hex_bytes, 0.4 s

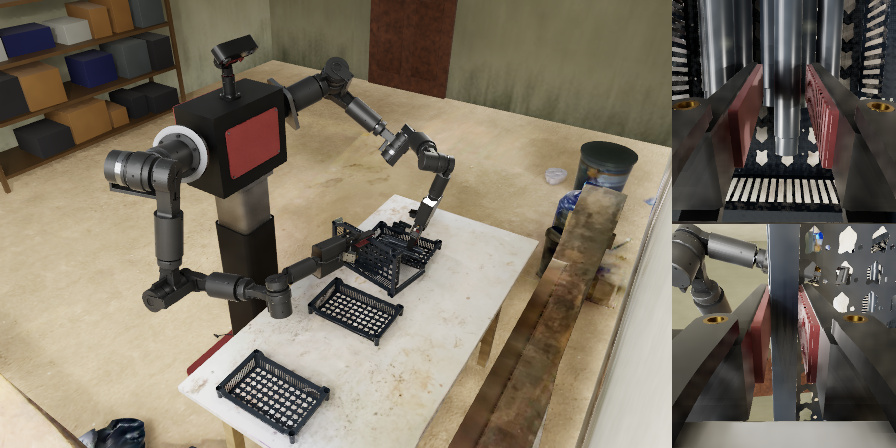R 98 912 1264, 70 12 71, -8 99 -8, 15. L 276 1120 1511, -23 97 12, 51 1 86, 26. Camera 1165, 0 56 83, 100 0 0

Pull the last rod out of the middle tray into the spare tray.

800800800800800800FFF84A7F9701800800800A9B
